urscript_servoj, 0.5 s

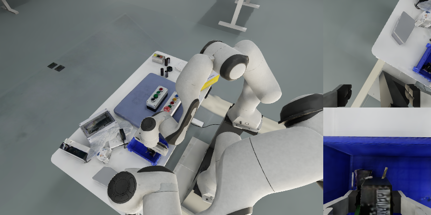R joints 37 42 16 -108 -20 146 22, 369 253 43, 0 -1 -100, 100 0 0, 42. L joints 22 -31 27 -155 17 126 51, 237 533 283, 0 0 -100, 51 -86 0, 76. Camera 116 553 995, 30 -49 -82, -86 -52 0
servoj([0.6457, 0.7264, 0.2851, -1.8858, -0.3555, 2.5528, 0.3824]) # right
rq_move(118) # right
servoj([0.3907, -0.5339, 0.4793, -2.7044, 0.2936, 2.2025, 0.8945]) # left
rq_move(8) # left

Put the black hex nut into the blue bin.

servoj([0.6496, 0.7501, 0.2812, -1.8687, -0.3617, 2.5710, 0.3848]) # right
rq_move(71) # right
rq_move(0) # left
